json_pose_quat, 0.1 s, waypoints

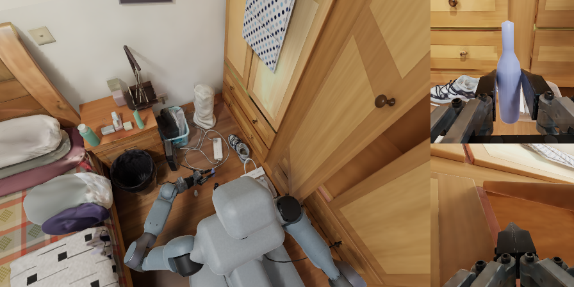R 148 -452 498, 84 -31 45, -31 41 86, 0. L 413 -67 376, 11 -98 -17, -99 -11 -2, 24. Camera -100 143 1632, 47 -21 -86, -40 -92 0
{"right": {"position": [0.148, -0.452, 0.498], "rotation": [0.761, 0.384, 0.358, 0.382], "gripper": 0.000}, "left": {"position": [0.413, -0.067, 0.376], "rotation": [0.424, 0.567, -0.515, 0.484], "gripper": 0.024}}

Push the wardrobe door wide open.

{"right": {"position": [0.145, -0.463, 0.523], "rotation": [0.775, 0.353, 0.364, 0.377]}, "left": {"position": [0.405, -0.071, 0.373], "rotation": [0.424, 0.569, -0.513, 0.483], "gripper": 0.000}}
